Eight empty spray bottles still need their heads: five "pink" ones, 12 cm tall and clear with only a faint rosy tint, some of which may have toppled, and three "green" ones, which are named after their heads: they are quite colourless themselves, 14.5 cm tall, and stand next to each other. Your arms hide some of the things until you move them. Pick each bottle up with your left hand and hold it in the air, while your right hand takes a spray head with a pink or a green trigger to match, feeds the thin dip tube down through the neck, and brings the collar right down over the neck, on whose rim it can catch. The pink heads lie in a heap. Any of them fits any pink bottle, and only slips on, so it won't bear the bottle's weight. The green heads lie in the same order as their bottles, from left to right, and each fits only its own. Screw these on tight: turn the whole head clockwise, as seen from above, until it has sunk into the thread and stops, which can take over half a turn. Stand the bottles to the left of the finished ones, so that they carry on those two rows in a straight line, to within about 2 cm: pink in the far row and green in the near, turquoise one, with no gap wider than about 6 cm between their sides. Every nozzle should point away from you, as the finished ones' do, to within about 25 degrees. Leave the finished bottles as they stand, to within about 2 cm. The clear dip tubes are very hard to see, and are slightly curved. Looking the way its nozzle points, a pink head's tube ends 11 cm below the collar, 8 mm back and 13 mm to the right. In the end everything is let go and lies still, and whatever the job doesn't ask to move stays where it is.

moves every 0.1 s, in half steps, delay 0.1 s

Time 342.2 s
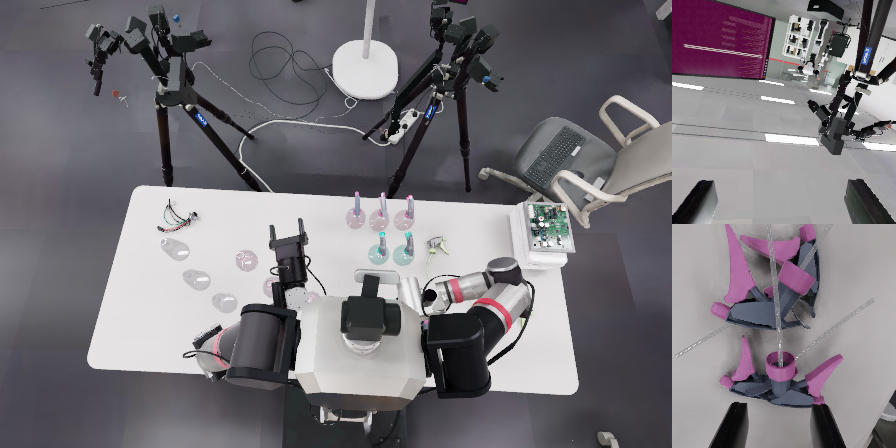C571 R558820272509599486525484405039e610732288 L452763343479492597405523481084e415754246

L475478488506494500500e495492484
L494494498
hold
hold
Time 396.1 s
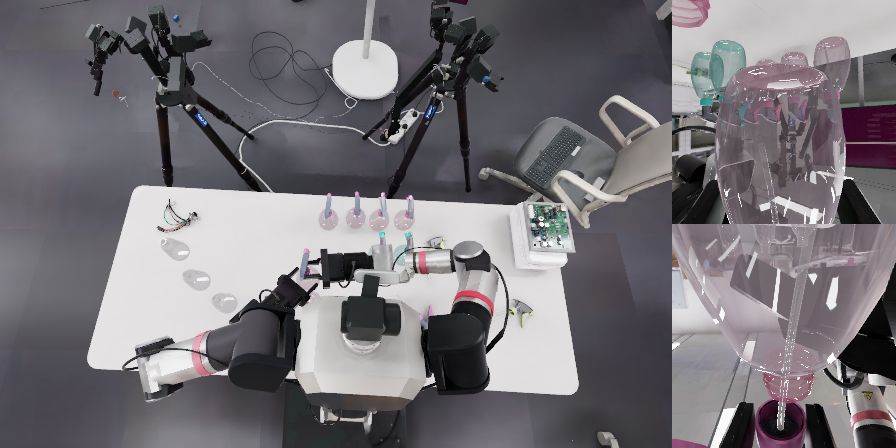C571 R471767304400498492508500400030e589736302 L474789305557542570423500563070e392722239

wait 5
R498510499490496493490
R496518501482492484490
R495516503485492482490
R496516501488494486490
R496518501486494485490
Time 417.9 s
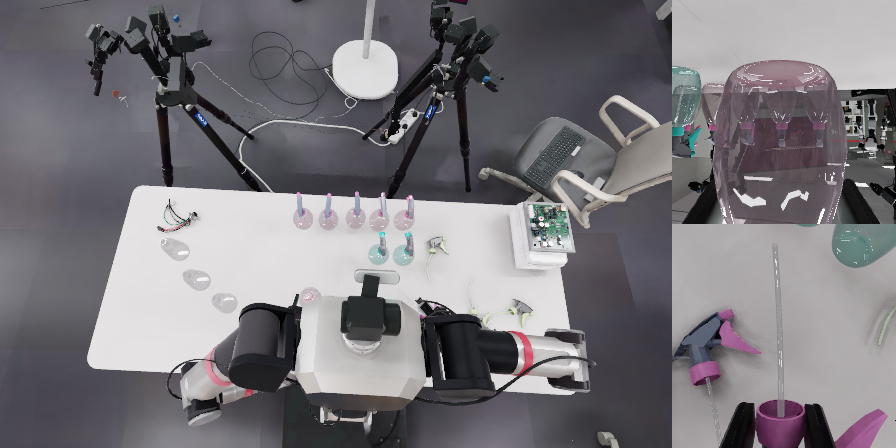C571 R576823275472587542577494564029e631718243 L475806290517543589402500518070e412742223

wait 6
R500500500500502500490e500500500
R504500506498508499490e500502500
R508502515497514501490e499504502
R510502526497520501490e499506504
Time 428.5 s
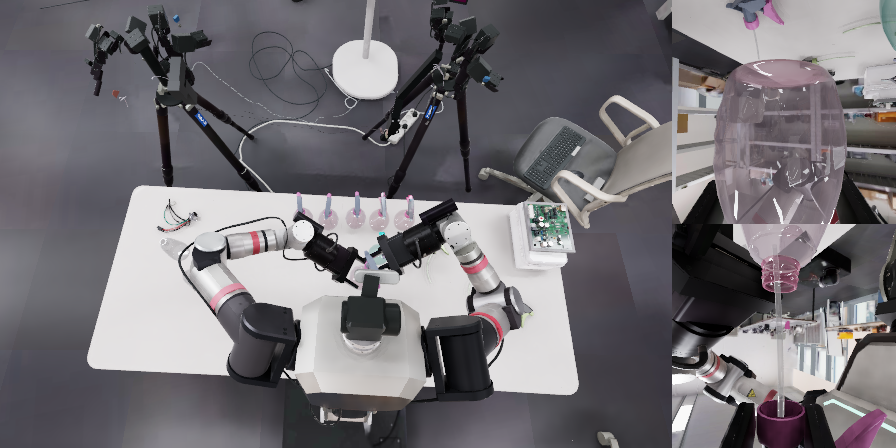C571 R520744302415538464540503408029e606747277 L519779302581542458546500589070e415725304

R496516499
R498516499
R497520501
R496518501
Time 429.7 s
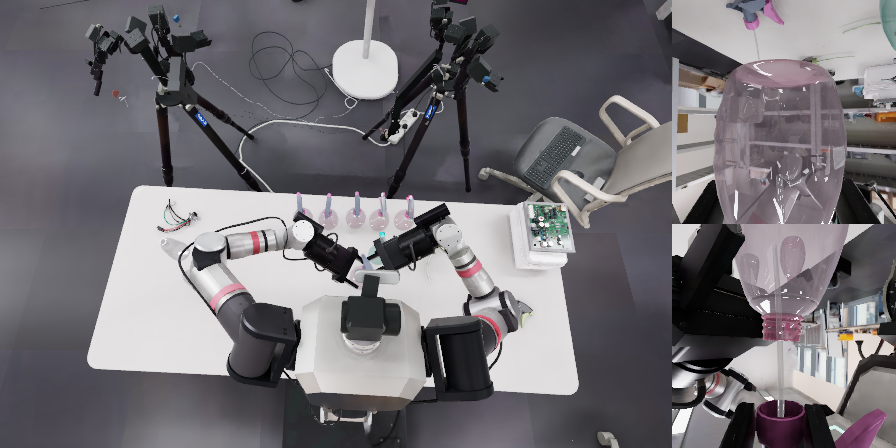C571 R518753302415538464540503408029e604750274 L519779302581542458546500589070e415725304

R497508501
R498508499
R498508499
R498508499
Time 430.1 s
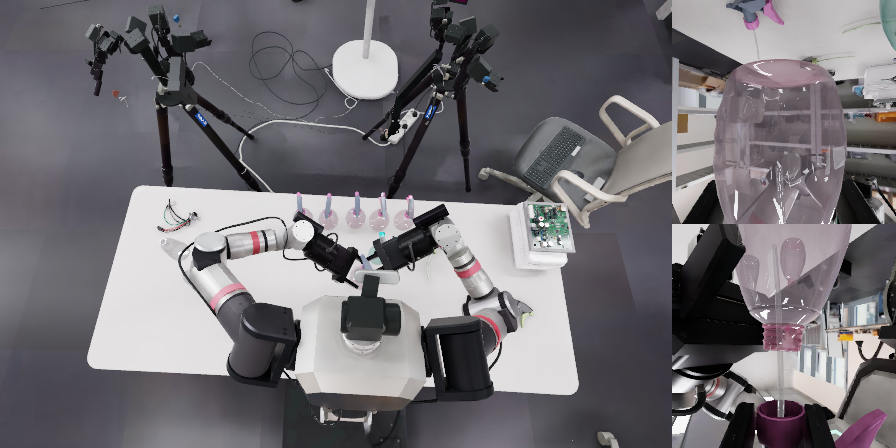C571 R518754302415538464540503408029e604750273 L519779302581542458546500589070e415725304

R498506499
R498506499
R500508500
R500508500
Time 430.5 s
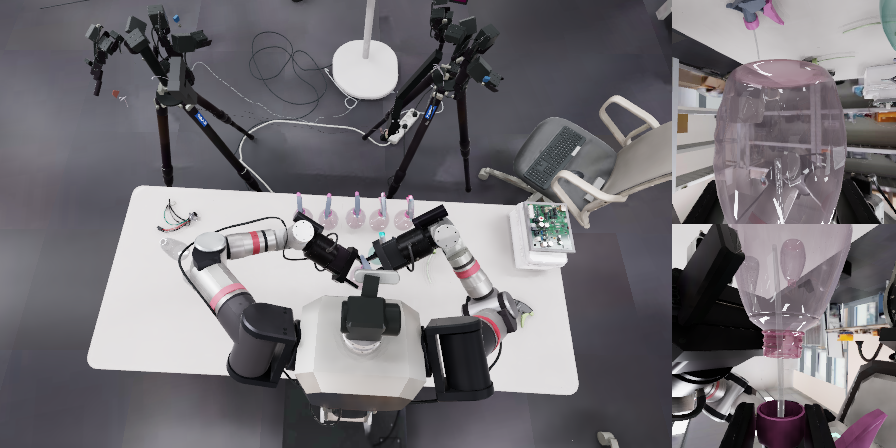C571 R518755302414537464540503408029e604750273 L519779302581542458546500589070e415725304

R498508499
R498508499
R498508499
R497508501
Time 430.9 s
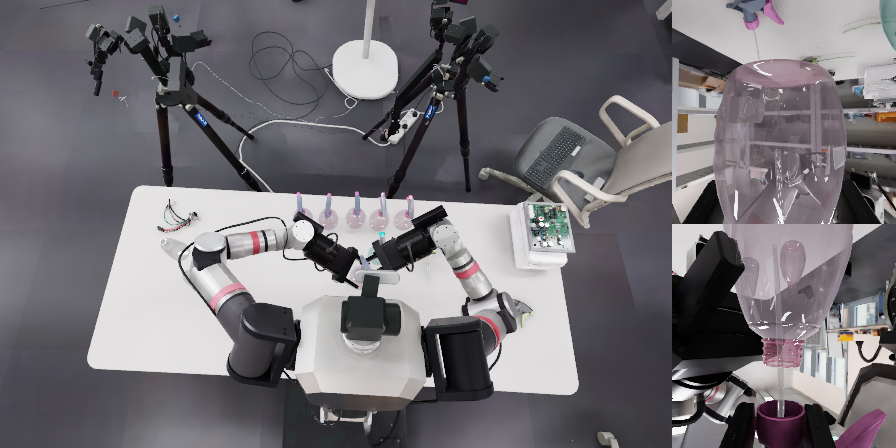C571 R518757302415538464540503408029e604751273 L519779302581542458546500589070e415725304

R498506499
R500502500
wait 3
R499512497512500495490
R497520497523500488490
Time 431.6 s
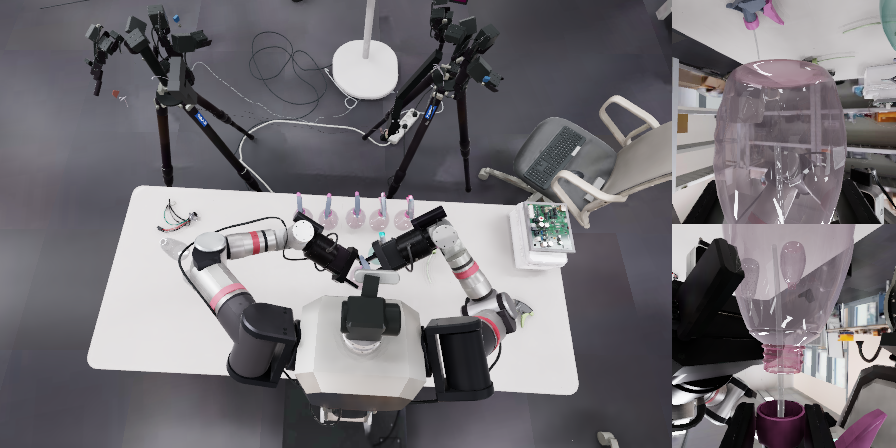C571 R517758303415540466539505408029e604751272 L519779302581542458546500589070e415725304

R496518494521498488490
R497516495518498491490
R497516495518500491490
R497516495518500489490
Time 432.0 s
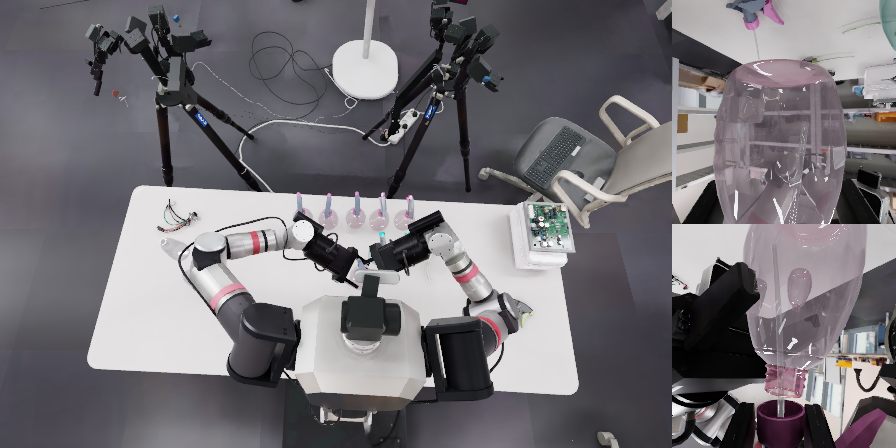C571 R517762302419551472541516410029e605750272 L519779302581542458546500589070e415725304

R499510496511500493490
R500508500505498497490
R501512503503496497490
R501508503
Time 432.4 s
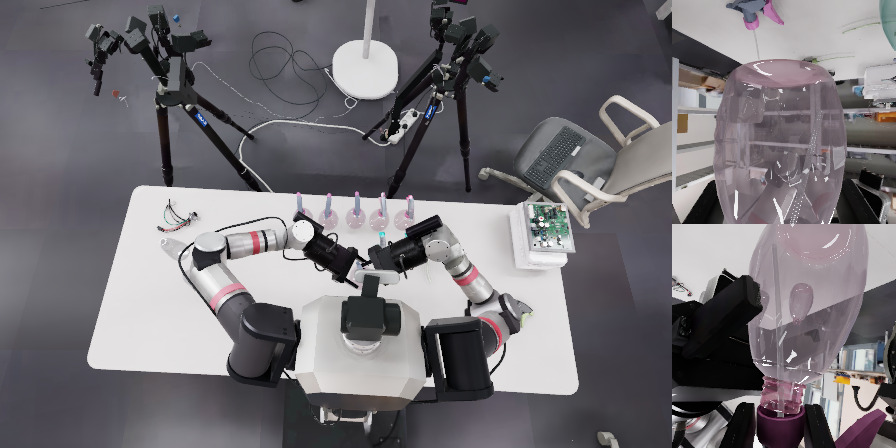C571 R517764302421555474543519412029e605750272 L519779302581542458546500589070e415725304

R503504503497490497490
R504502506495482496490
R504500508497482497490
R502500507489482501490
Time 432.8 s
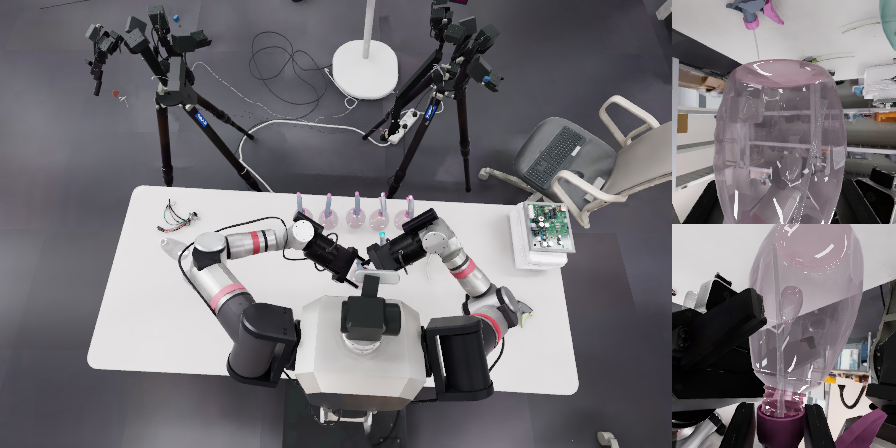C571 R517765302425556465552517416029e603749277 L519779302581542459546500589070e415725304

R502502507480480504490
R502502507486488504490
R501502504484490505490e498484525
R501504503478486510490e494482532
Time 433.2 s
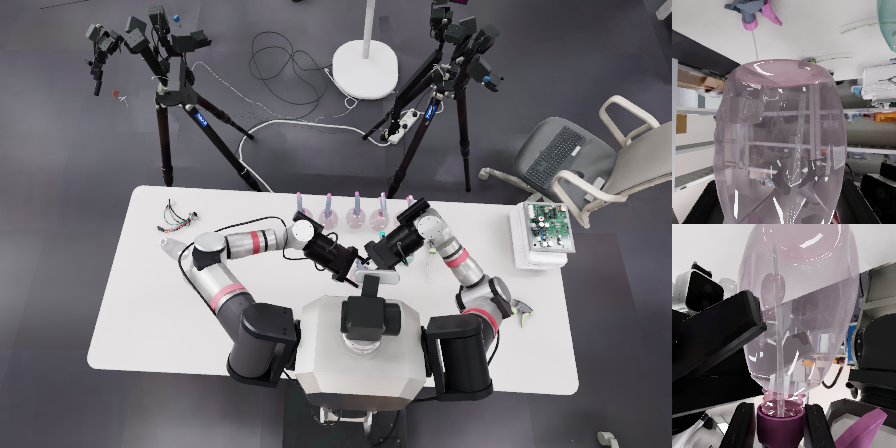C571 R517765302428548450561509421029e599748283 L519779302581542459545500589070e415725304

R503504505481490507490
R501506503489488503490
R500506500493484502490
R498506499493482502490e487478536
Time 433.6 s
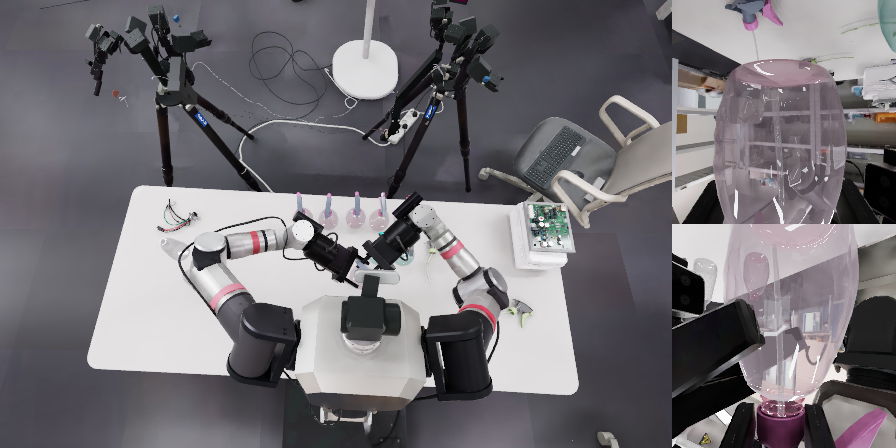C571 R517766302432539438569504428029e597745289 L519779302581542459545500589070e415725304

R500504500496488501490e498472531
R501506503
R501506503498498499490
R499506502
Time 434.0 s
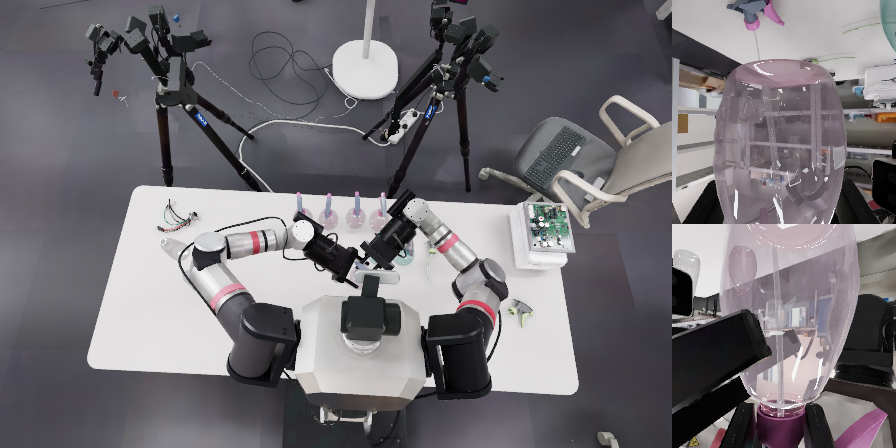C571 R517766302436537433573502432029e596742293 L519779302581542458546500589070e415725304

R499508502e506482513
R500506500e510478514
R501504503
hold
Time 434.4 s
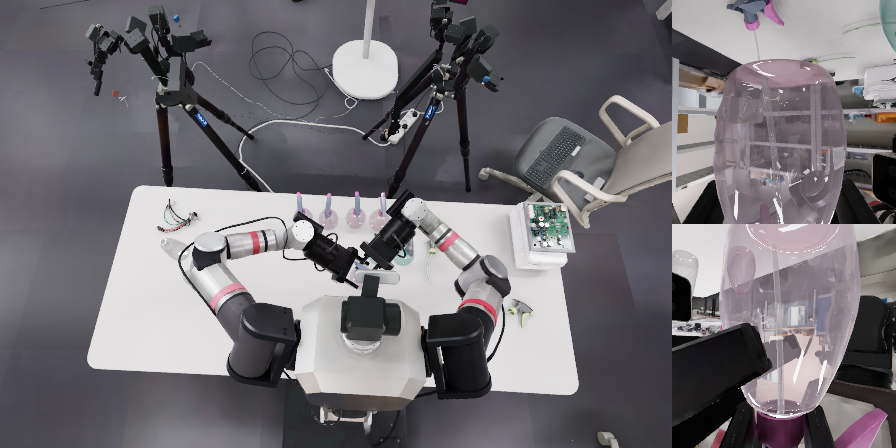C571 R517767302436537432573502432029e596741294 L519779302581542458546500589070e415725304

hold
hold
R500500500500498500514
R500500500500498500510
R500500500500500500509
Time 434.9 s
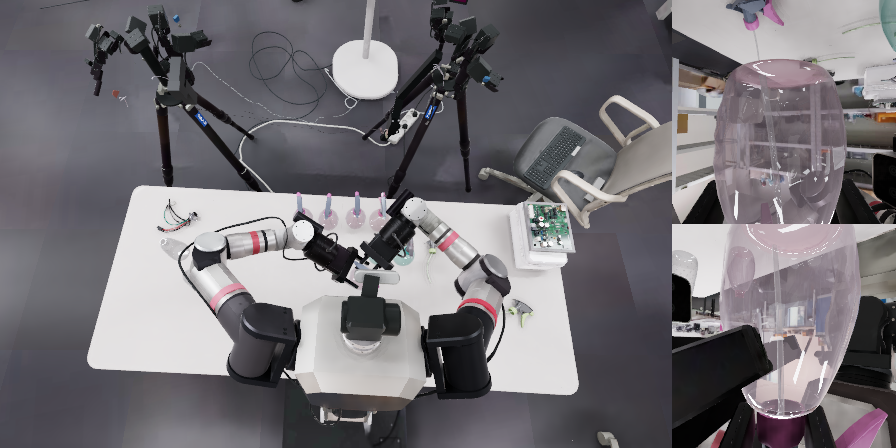C571 R517767302436537432574502432038e596740294 L519779302581542458546500589070e415725304

hold
hold
hold
R506496506
R512492514
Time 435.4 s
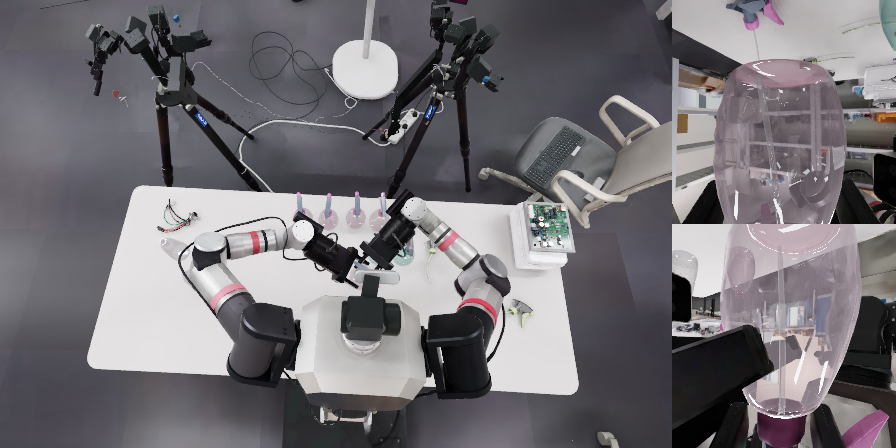C571 R518767302437537432574502432038e596740295 L519779302581542458546500589070e415725304

R517488518
R515488518e510474514
R509492511e510474514
R510492509
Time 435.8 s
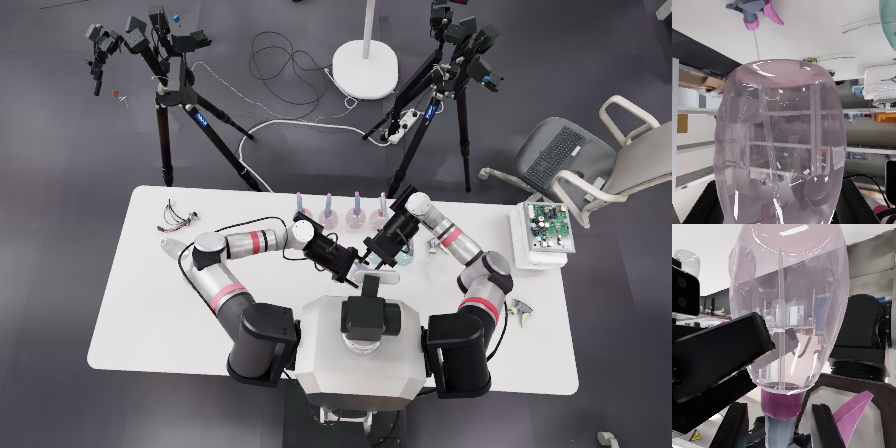C571 R520765306436537432574502432038e597737296 L519779302581542458546500589070e415725304

R512486510
R512482514
R510480514
R511478512e510470514
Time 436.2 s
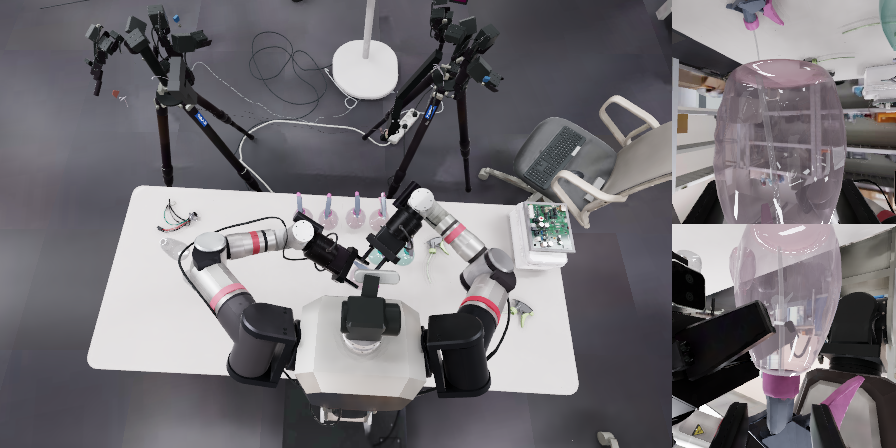C571 R522762308437537432574502432038e599733298 L519779302581542458546500589070e415725304

R511478512e512466514
R511482512
R511482512
R508488509
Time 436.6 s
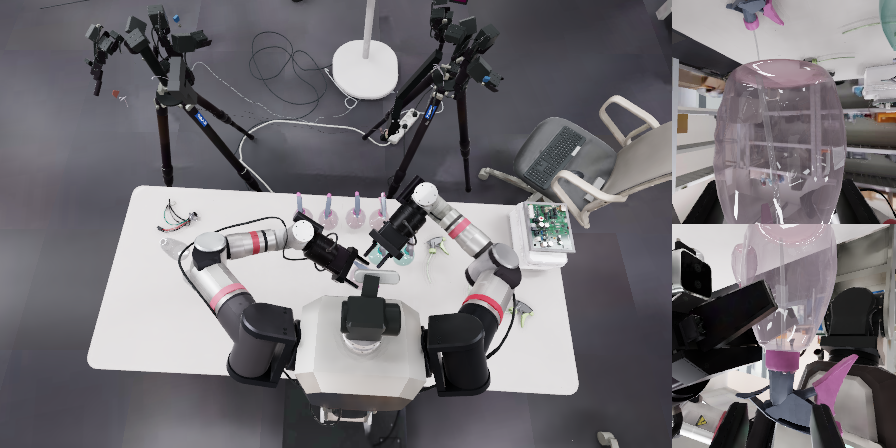C571 R525758310437537432574502433038e600729300 L519779302581542458546500589070e415725304

R503494505
hold
hold
R506506500501502492500e504496499
R518524502504510476500e520490492
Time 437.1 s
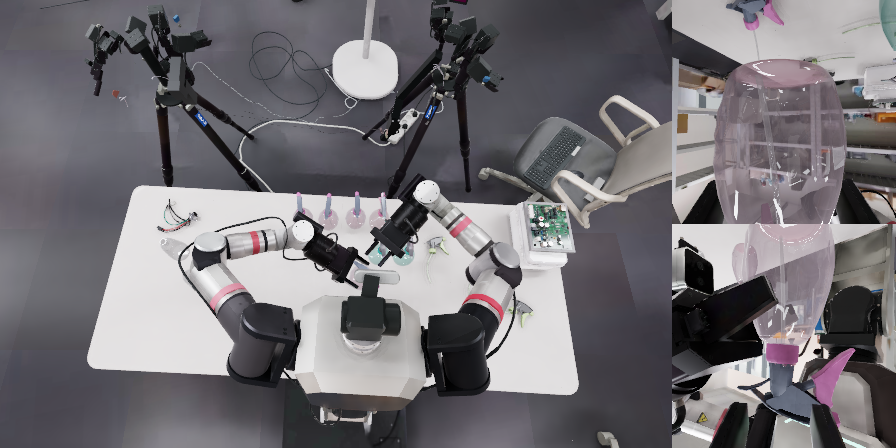C571 R525758310437538432573500432038e602728299 L519779302581542458546500589070e415725304

R534544505507518458500e535484484
R546552506509522452500e540480479
R544546506509522459500e538480479
R530530503507516473500e526486485
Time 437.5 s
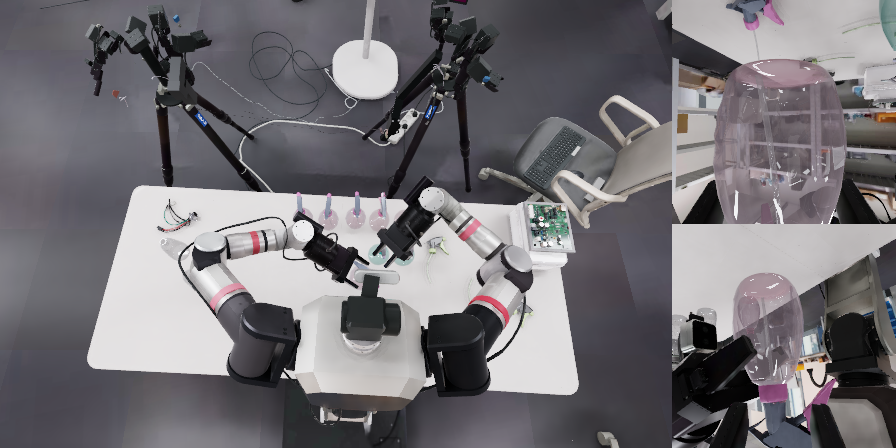C571 R533767312443561444559484421038e607725297 L519779302581542458546500589070e415725304

R513514500504506489500e511494493
R503504499
hold
hold
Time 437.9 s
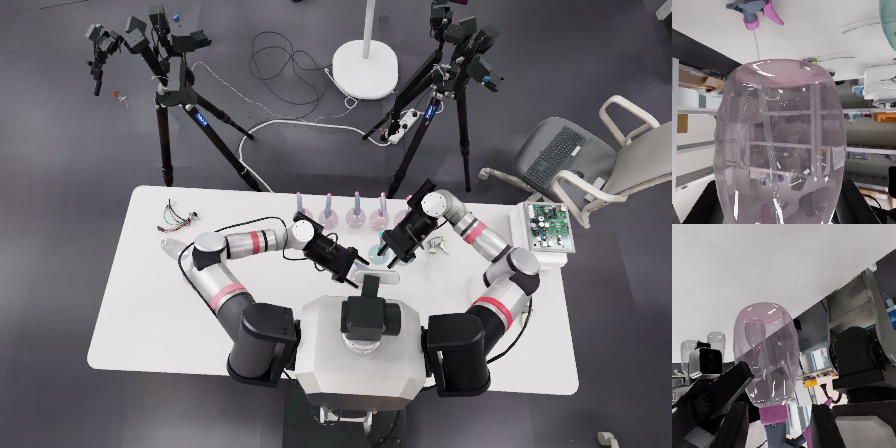C571 R535769312445564447556482419038e609724295 L519779302581542458546500589070e415725304

hold
R503506497499500497500e500502500
R507522490497502491500e499506497
R512540481493504481500e500512494
R518558470491506474500e499520489
R525572462491508468500e501524484
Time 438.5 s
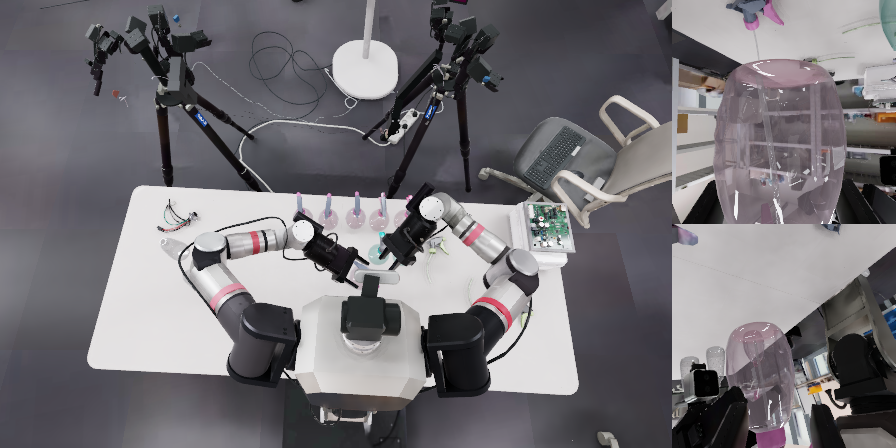C571 R537776309451569446550472418038e610726294 L519779302581542458546500589070e415725304

R532582453491512462500e502528480
R534586448493514456500e501530477
R537590445496514455500e500534475
R538588441498516455500e499536470
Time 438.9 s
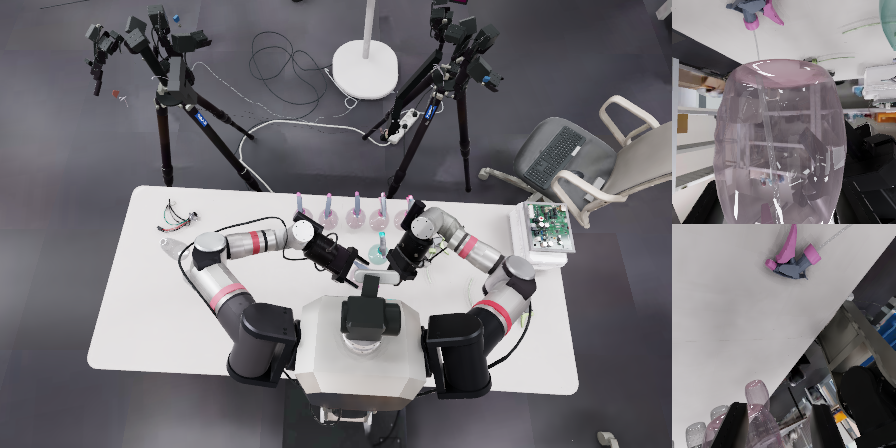C571 R545794299469579447530455416038e610732289 L519779302581542458546500589070e415725304

R537584438500518454500e500536466
R533578437503518457500e498536466
R530572440506520460500e500534462
R525564443510522463500e500532460
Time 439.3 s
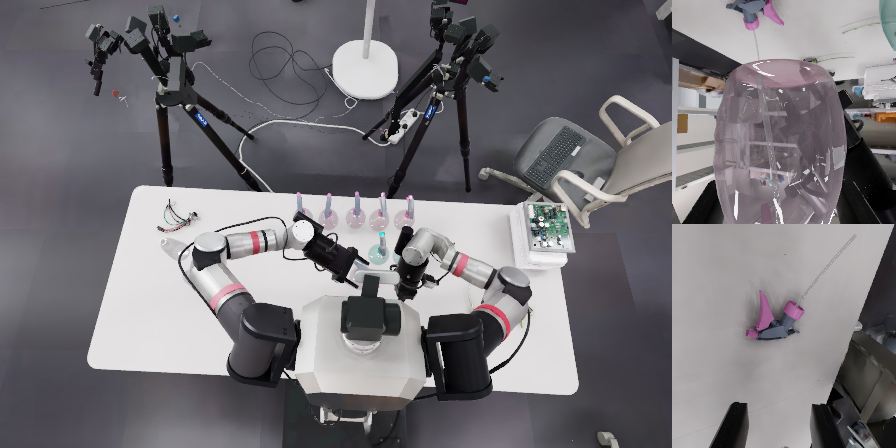C571 R553811287489588453500453412038e610739282 L519779302581542458546500589070e415725304

R517554447512522468500e500530460
R512546449515522473500e500528460
R508538456516522478500e500524460
R500530460514520483500e497522463
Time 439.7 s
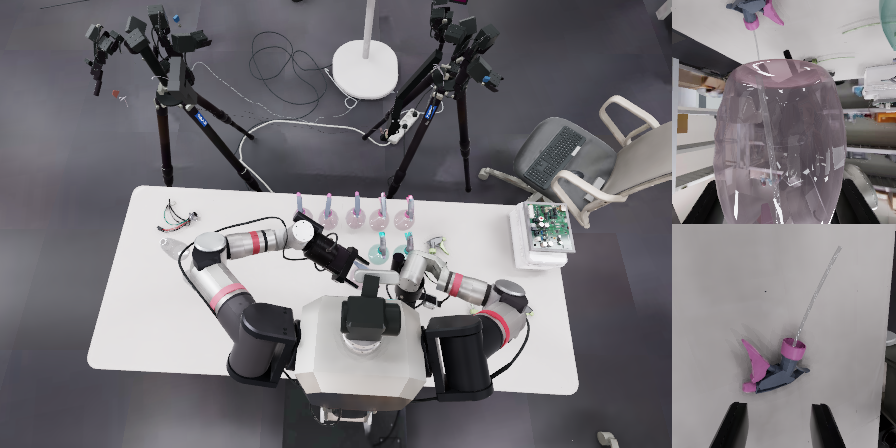C571 R556821278502593464475466409038e610744274 L519779302581542458546500589070e415725304

R496522467514520488500e498518468
R494516473514518490500e499514470
R492512479511514493500e497512476
R493508483508510496500e497510482
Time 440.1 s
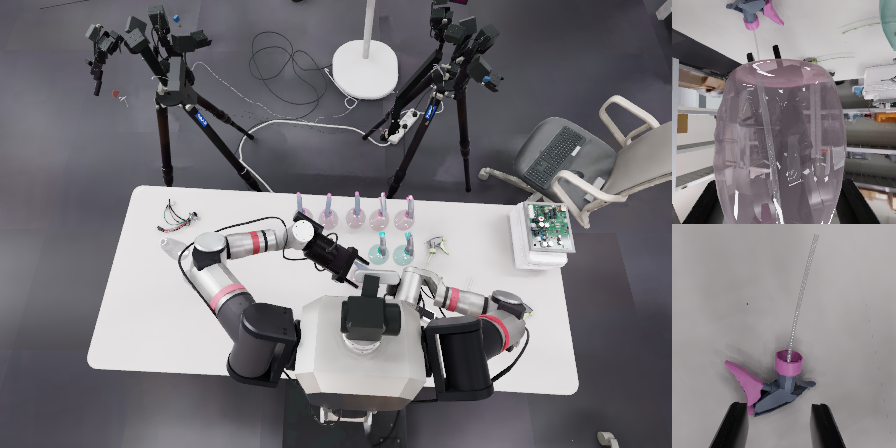C571 R555825273505596473460477411038e610747268 L519779302581542458546500589070e415725304

R495504490504506499500e499504489
R497500495e499502496
hold
hold
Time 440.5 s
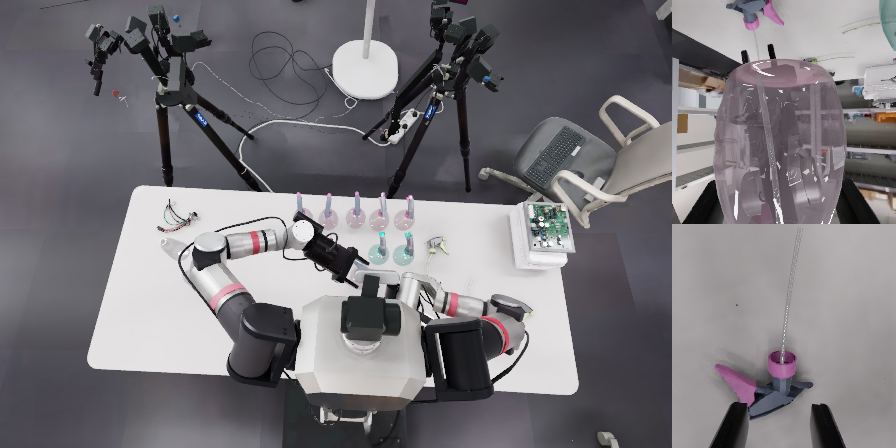C571 R555826271505597475458479412038e610748266 L519779302581542458546500589069e415725304

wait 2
L503500516503496499490e500502500
L512498562508480496490e499506496
L515494629513458494490e498510493
L505486688518440491490e495514488
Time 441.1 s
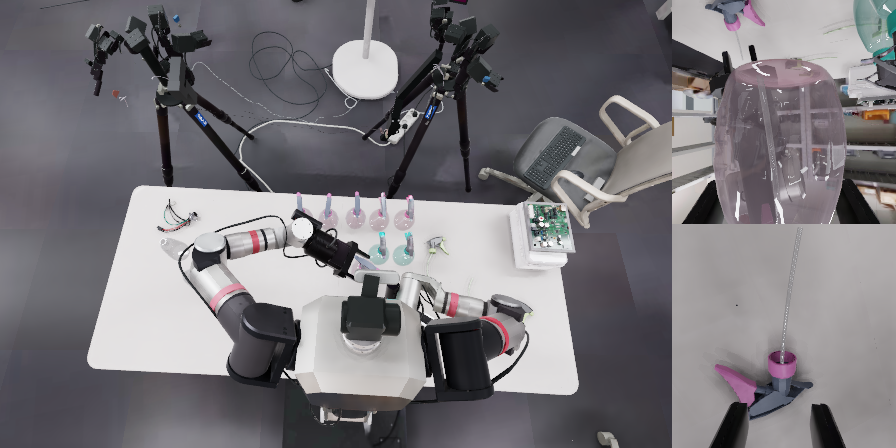C571 R555826271505597475458479412038e610748266 L521778315587541473532495595070e415727303

L477476736522424490490e495518484
L434464766523410488490e492520480
L377456780523400488490e490522478
L317454771521394488490e489522475
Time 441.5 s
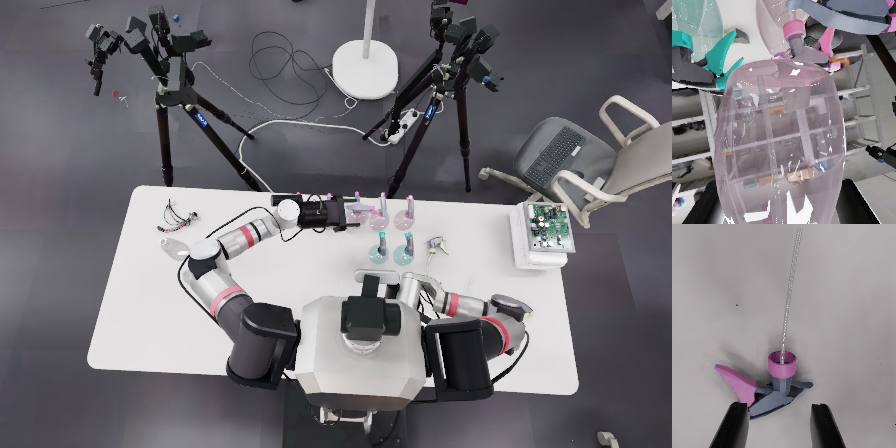C571 R555826271505597475458479412038e610748266 L509771369587534536469479593069e414730300

L261456741519392487490e490522474
L220464692514392488490e490520474
L202476636509398490490e488516473
L213488582509410492490e489514475
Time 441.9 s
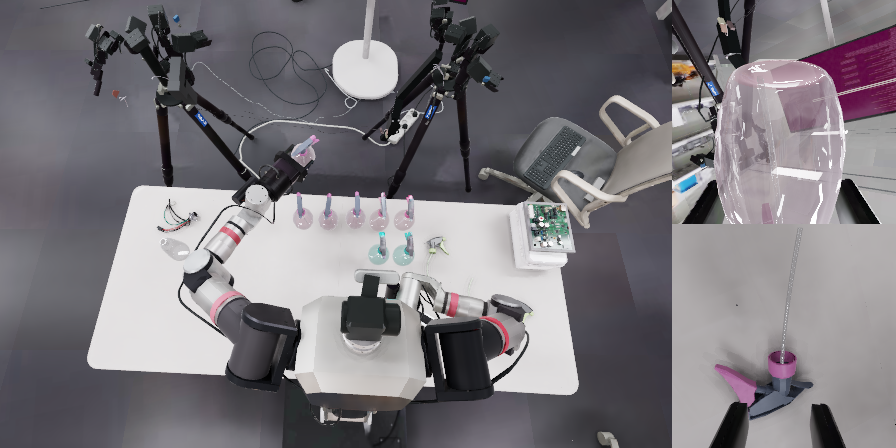C571 R555826271505597475458479412038e610748266 L454763412537521590412476542069e412734295

L249496537506426494490e492514479
L307504507504444495490e493510483
L384504496501466496490e495504490
L457502497500486500490e497502495
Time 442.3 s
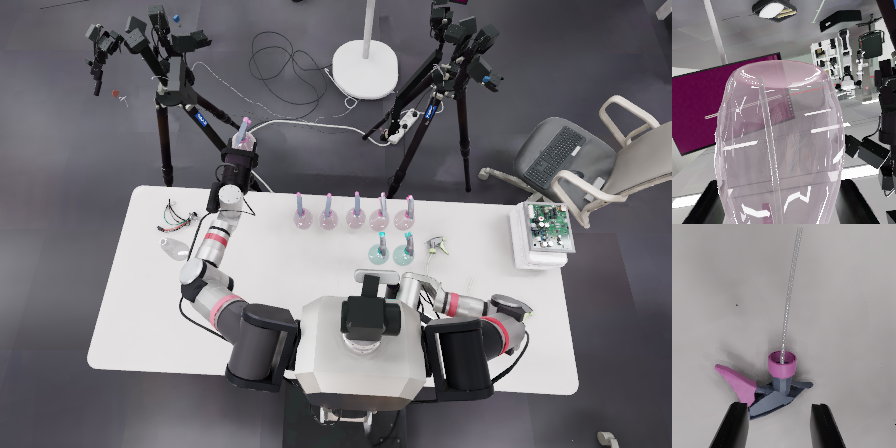C571 R555826271505597475458479412038e610748266 L414763416498517599402479502069e410736292

L492500499
hold
hold
hold
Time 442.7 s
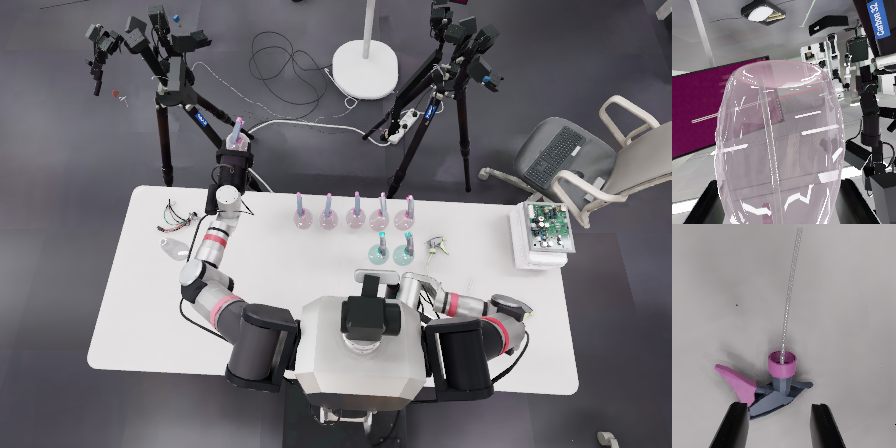C571 R555826271505597475458479412038e610748266 L413763416497517598402479500069e411737291

hold
L505520491496498499490e501506496
L519576468490494493490e509526484
L540644435483486486490e523550467
L560688399476480482490e532568452
L575696371475478479490e539572437
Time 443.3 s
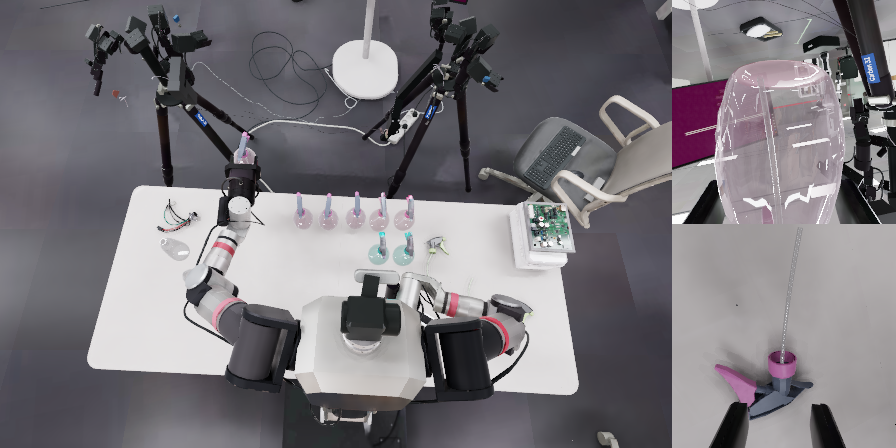C571 R555826271505597475458479412038e610748266 L419787405488527595401486492069e415745285

L580682354478476478490e543568430
L578650355481478479490e543558432
L566606378487482483490e535542442
L540560422493488489490e522524463
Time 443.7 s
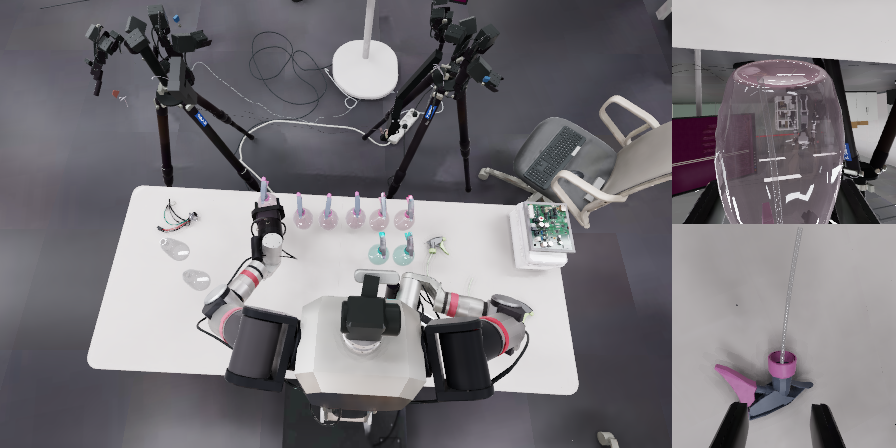C571 R555826271505597475458479412038e610748266 L434818377478542588403499477069e422756274

L516522469497496495490e509510484
L502504494
hold
hold
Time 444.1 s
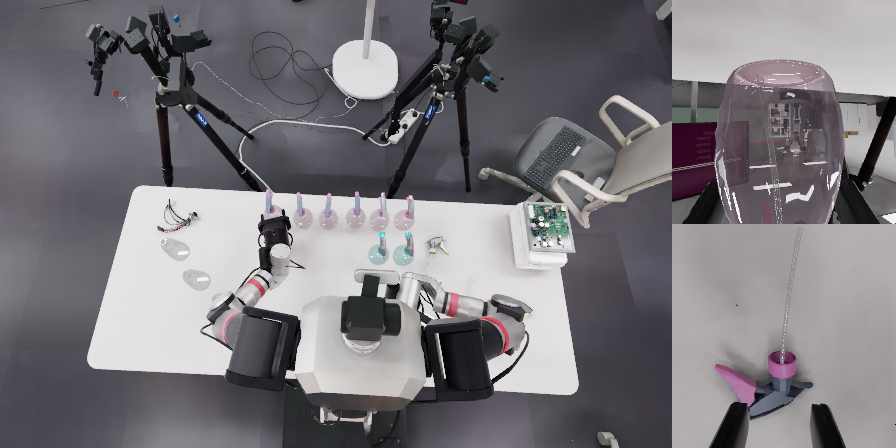C571 R555826271505597475458479412038e610748266 L436821373478543587403501475069e424758270

hold
L501510496
L502520494
L500524494
L501520496501500503490
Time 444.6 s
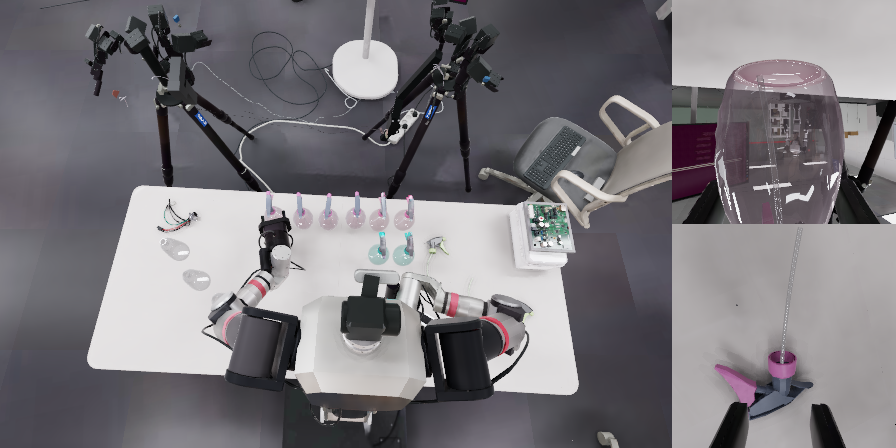C571 R555826271505597475458479412038e610748266 L436824372478544587403501475069e425759270

L504512501
L504510501
L501504503
hold
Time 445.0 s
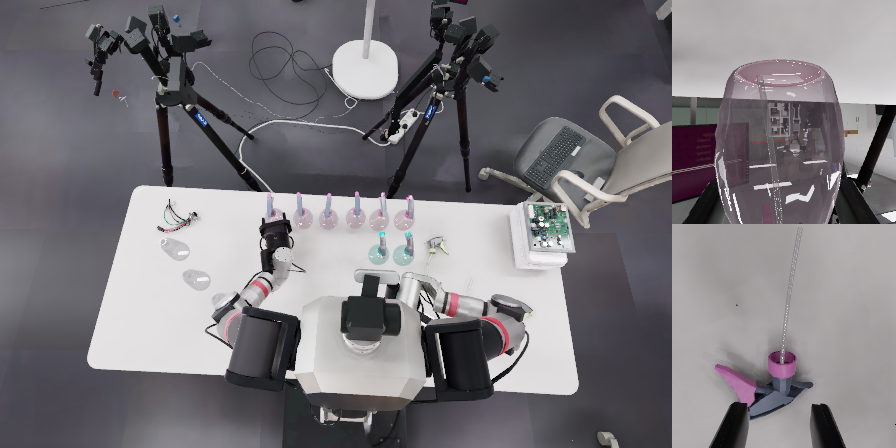C571 R555826271505597475458479412038e610748266 L436826371477543587403500475069e427760270

L503498503500500500517
L503498503500500500517
L501500503500500500514
hold
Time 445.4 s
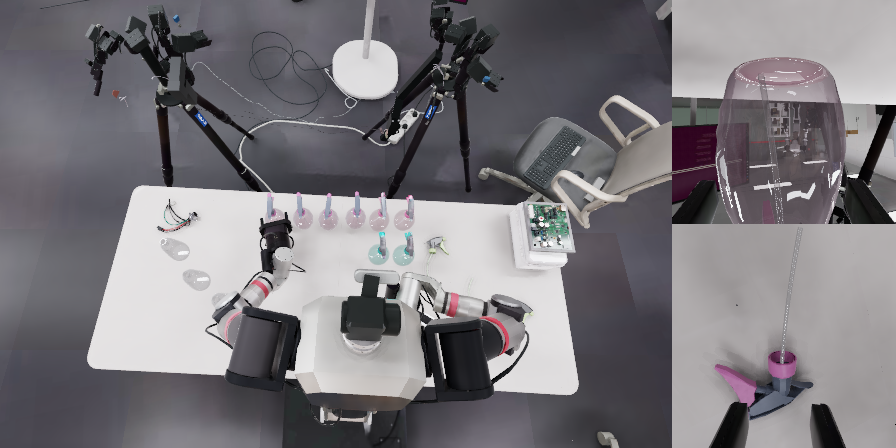C571 R555826271505597475458479412038e610748266 L436826372477543587403500475085e427760271

hold
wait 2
L503494490
L506490481
L502494482
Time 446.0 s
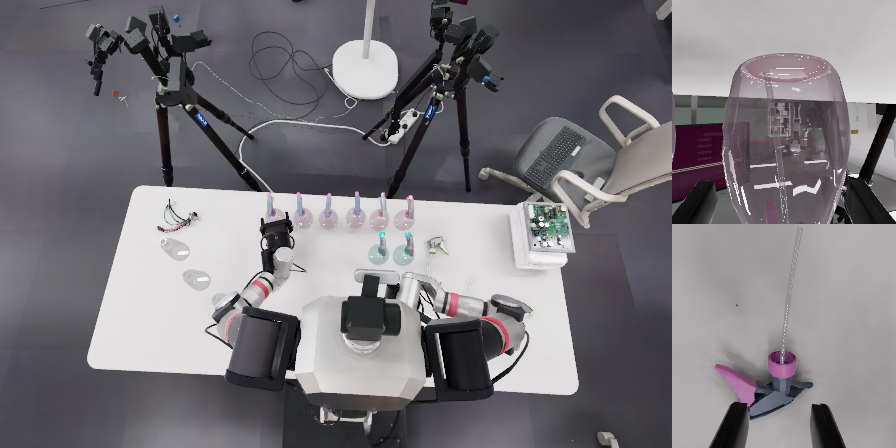C571 R555826271505597475458479412038e610748266 L437825371477543588403500475085e427760269

L500494481
L500486479
L502484475
L502484475
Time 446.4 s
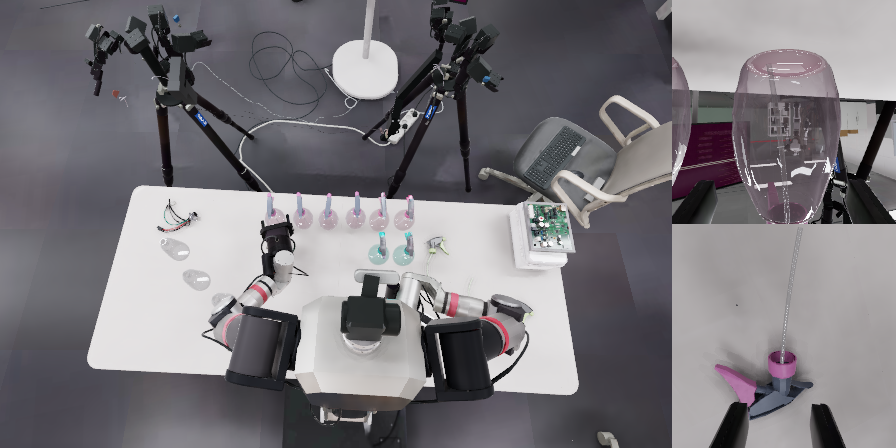C571 R555826271505597475458479412038e610748266 L438822367477543588403500475085e424759266

L502484475
L502482475
L502482475
L502482475
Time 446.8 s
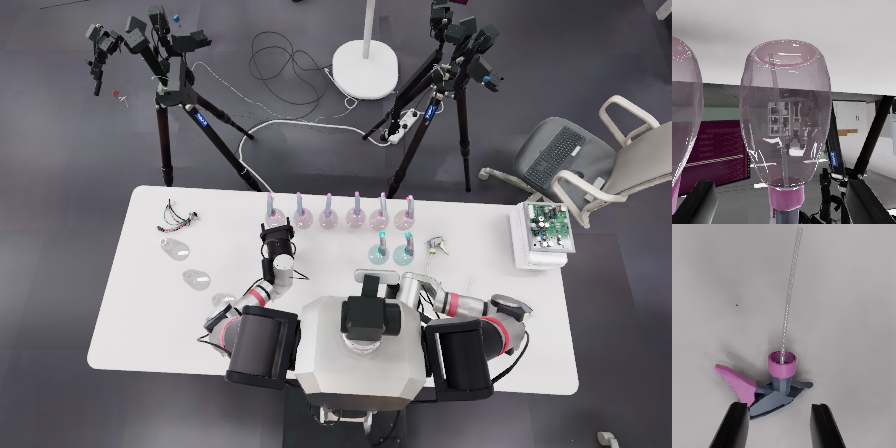C571 R555826271505597475458479412038e610748266 L439818363477543588403500475085e422758262

L499492483
L498500493
L497502497
L497502497
